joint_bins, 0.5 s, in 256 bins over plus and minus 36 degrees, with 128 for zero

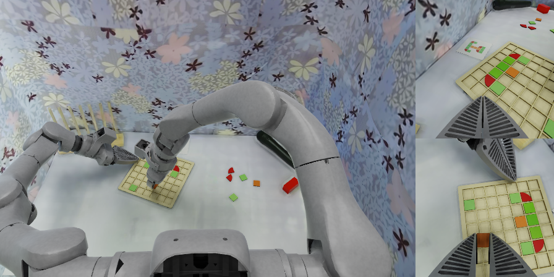R joints 45 11 -136 -83 140 -31 -7, 468 169 59, 17 26 -95, 86 -51 1, 21. L joints 17 57 68 -56 -37 -1 -64, 600 259 24, 25 -66 -70, -94 -35 0, 0. Camera -136 0 998, 66 -2 -75, -2 -100 2

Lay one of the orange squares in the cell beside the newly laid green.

112 140 136 157 105 113 142 40 124 128 136 129 123 126 130 0
